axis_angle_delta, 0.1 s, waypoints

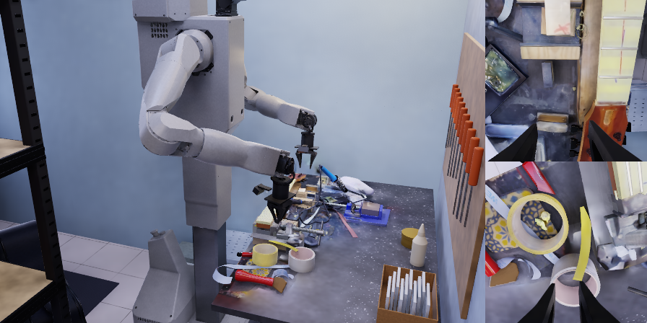R 402 -303 162, -5 1 -100, 31 95 -1, 20. L 379 253 162, 0 -17 -99, -100 -3 0, 44. Base. Camera 771 -1726 912, -31 89 -34, 94 33 0

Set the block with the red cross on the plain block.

right position: -0.1 0.0 -0.1; rotation: -0.21 0.95 0.24 0.5; gripper: 2.0
left position: -0.1 0.7 0.3; rotation: -0.37 -0.84 0.40 0.4; gripper: 4.4
base: 0.0 0.0 0.1
